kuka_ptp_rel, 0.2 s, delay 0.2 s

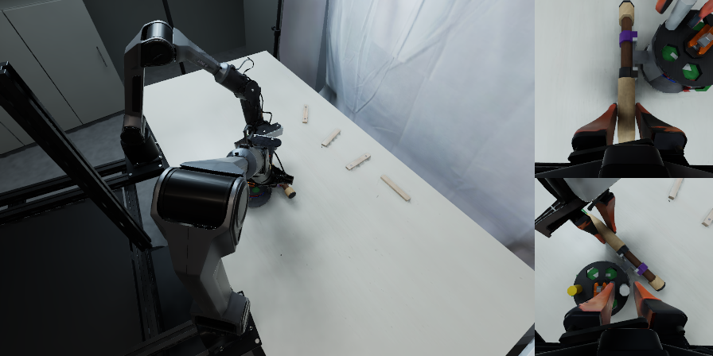R joints 47 95 -49 -4 20 8, 264 -35 86, 36 31 -88, 66 -75 0, 26. L joints -13 115 -66 -37 44 98, 325 80 35, -1 -41 -91, -100 4 -1, 26. Camera 14 -423 688, 33 51 -79, 84 -54 1

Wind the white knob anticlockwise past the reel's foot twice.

R: PTP_REL {A1 -0.05, A2 -0.06, A3 0.18, A4 -0.08, A5 -0.20, A6 -0.12}
R: GRIP(0.0)
L: GRIP(0.0)
